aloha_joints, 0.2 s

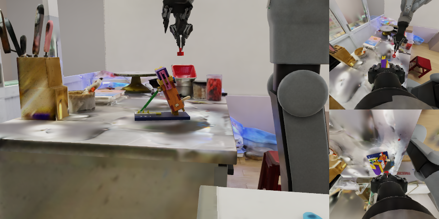R joints -109 -49 56 108 -102 3 46, 402 -101 257, -6 60 -80, -100 -5 4, 5. L joints 101 36 -59 -123 -100 22 15, 417 49 316, 29 -64 -71, -91 -42 0, 38. Camera 256 1110 236, 17 -97 -18, -99 -17 0
[1.755, 0.629, -1.038, -2.154, -1.754, 0.389, 0.257, 0.37, -1.906, -0.849, 0.982, 1.879, -1.783, 0.055, 0.807, 0.05]

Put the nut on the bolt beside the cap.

[1.755, 0.629, -1.038, -2.154, -1.754, 0.389, 0.257, 0.38, -1.981, -0.926, 1.055, 1.774, -1.779, -0.028, 0.898, 0.00]
